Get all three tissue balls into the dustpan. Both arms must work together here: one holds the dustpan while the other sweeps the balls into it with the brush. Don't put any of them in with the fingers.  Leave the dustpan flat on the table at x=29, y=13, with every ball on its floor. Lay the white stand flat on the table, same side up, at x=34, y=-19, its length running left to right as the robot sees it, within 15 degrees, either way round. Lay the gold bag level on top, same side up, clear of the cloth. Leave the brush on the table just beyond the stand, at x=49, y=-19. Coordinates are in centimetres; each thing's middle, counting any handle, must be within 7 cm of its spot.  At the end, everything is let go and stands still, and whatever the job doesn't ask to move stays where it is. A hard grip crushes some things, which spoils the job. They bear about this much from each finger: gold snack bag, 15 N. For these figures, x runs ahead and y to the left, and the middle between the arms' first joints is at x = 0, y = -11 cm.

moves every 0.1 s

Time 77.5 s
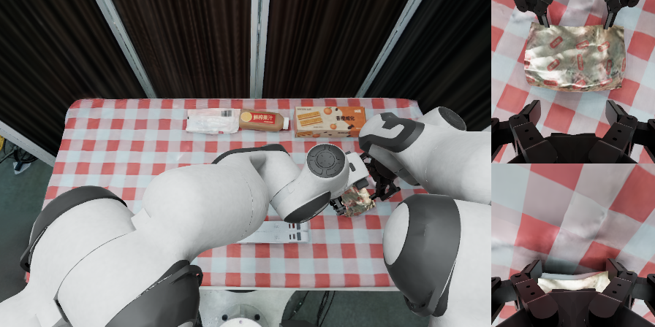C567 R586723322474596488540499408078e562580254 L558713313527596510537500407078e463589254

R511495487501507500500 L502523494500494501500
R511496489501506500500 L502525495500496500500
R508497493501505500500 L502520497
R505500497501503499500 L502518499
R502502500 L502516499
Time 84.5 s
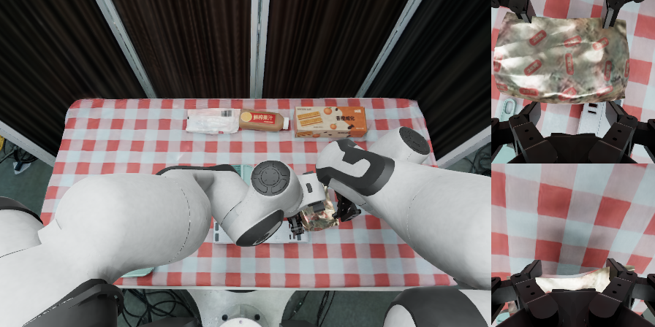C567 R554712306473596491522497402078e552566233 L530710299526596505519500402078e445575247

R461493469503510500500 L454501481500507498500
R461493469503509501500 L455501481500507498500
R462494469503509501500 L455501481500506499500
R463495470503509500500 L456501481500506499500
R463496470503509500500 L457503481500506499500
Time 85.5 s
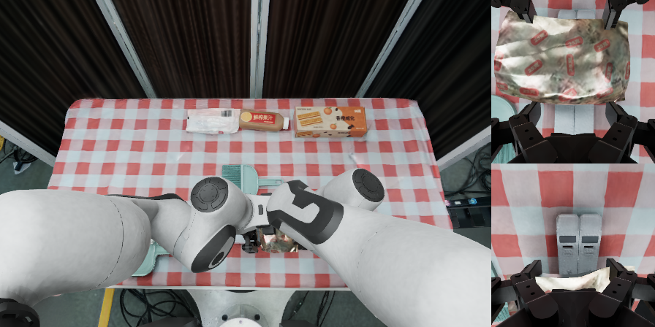C567 R529714290471596497503498400078e545562223 L505712288527596500502500400078e431569242

R488501488503504500500 L482507493500502499500
R493503491502502500500 L487509495
R497505494 L491510498
R500507497 L495512500
R501509498 L496514500
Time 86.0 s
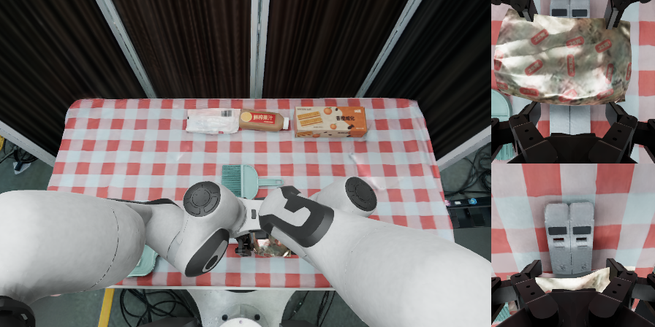C567 R525715287471596498500498400078e544562223 L502714287527596500500500400078e430569242

R502511498 L497516500
R503513498 L497517500
R503511499 L498516500
R504509500 L498513501
R504506501503499499500 L498511502
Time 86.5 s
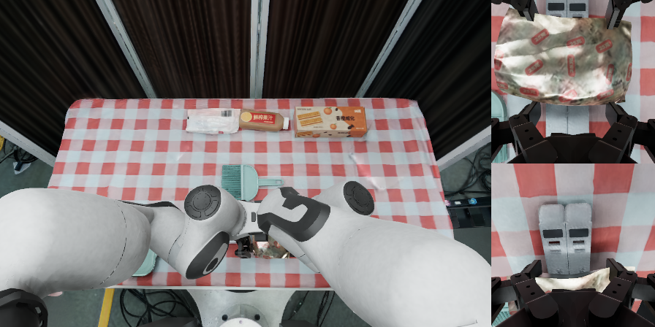C567 R525717286471596498499498400078e543563225 L502716286527596500500500400078e431570244

R503505502503499499500 L498509503
R503504502503499499500 L498508503
R504504502 L498508503
R504503501 L498508502
R504503500 L499506501
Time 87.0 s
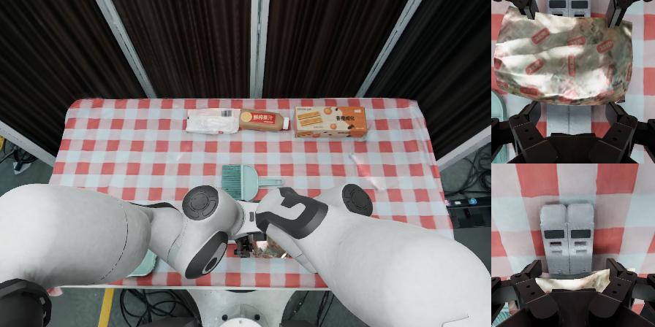C567 R525718287471596500500500400078e543563226 L501718286528596500500500400078e431571245

R504501501 L499504501
R503500501
R503500501 L500498502
L500497502
L501497502
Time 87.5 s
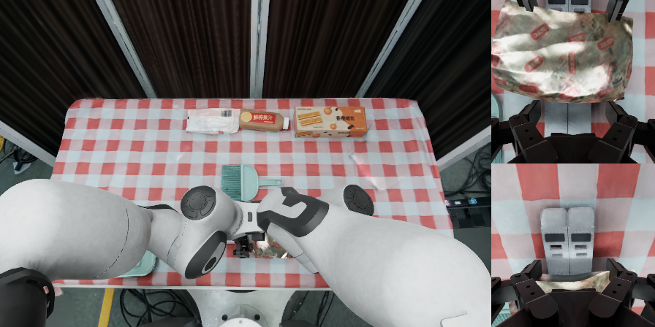C567 R526719287472596500500500400078e543563227 L501719286529596499500499400078e431572247

L501497502
L500497501
L499498501
L499498500
L499498500
L499498500
R505499500 L493498500
R511499500 L487498499
R517499500 L481497499
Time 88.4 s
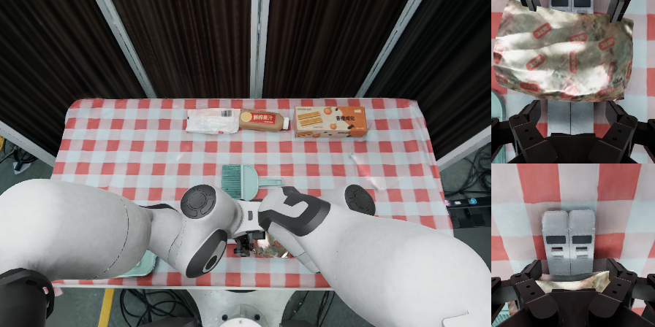C567 R527719287472596501500501400078e543563227 L501719287529596500500500400078e430571247

R521498500 L476498498
R522496499 L472497496
R523494498 L471496494
R519480496 L475482493
R515465495 L478468493
